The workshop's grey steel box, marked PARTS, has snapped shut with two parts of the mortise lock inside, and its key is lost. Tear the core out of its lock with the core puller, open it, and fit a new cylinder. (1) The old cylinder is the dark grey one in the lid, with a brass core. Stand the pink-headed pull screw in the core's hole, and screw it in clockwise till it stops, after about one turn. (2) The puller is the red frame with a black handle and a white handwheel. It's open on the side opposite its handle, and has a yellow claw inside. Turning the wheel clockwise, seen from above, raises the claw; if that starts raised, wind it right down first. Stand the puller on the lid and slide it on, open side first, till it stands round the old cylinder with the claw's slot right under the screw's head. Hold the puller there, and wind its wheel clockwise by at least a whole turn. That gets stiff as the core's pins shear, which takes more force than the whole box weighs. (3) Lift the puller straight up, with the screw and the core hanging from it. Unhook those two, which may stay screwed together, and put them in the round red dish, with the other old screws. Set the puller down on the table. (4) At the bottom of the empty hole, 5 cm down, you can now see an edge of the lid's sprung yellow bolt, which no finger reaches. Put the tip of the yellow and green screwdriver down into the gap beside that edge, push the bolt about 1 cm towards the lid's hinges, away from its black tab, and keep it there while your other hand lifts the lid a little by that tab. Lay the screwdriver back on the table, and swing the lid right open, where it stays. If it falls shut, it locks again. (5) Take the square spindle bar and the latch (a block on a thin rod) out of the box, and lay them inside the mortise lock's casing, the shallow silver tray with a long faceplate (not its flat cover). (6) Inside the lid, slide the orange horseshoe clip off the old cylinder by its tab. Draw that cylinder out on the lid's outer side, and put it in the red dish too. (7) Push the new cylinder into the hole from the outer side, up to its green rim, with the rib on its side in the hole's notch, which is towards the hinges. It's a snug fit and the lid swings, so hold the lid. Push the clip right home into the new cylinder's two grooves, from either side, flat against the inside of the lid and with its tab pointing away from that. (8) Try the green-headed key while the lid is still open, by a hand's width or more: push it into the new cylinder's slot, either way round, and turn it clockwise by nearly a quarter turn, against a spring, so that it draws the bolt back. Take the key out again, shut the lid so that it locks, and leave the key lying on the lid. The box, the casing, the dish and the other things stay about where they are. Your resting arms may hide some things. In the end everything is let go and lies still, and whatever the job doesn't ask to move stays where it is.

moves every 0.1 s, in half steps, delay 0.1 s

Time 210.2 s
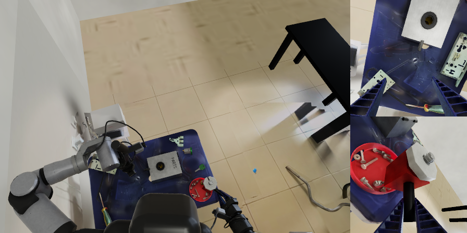C563 R562803293458543580542430559020e610709230 L449769319520597515556501417083e383691277

R504502496
R504502496
R504502496
R504502498
R502502498
R502502498
R502502498
R502502498
R502502498
R502502498
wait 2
R504492492
R507482484
R499462484
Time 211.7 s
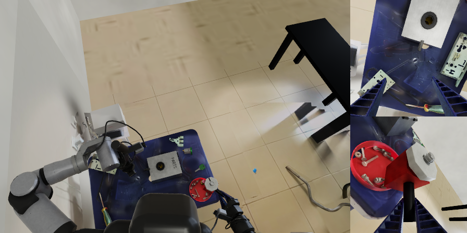C563 R563802292459543580541430559020e610706230 L449769319520597515556501417083e383691277

R489448485500496500490
R475422489500492502490
R464406490500488502490
R448416493500486502490
